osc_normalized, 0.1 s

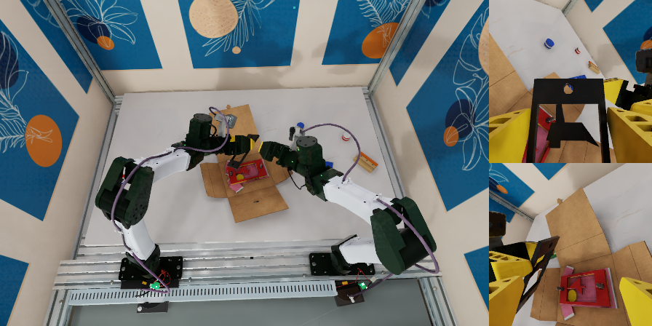R 343 -101 164, 72 55 -42, 19 -74 -64, 92. L 376 -7 154, 30 -88 -38, -54 -48 69, 71. Camera -170 -9 956, 50 1 -86, -2 -100 -2

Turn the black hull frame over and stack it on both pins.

[0.003, -0.040, -0.018, -0.105, 0.003, 0.038, -0.96, -0.009, -0.014, -0.012, 0.083, -0.074, -0.039, -0.30]
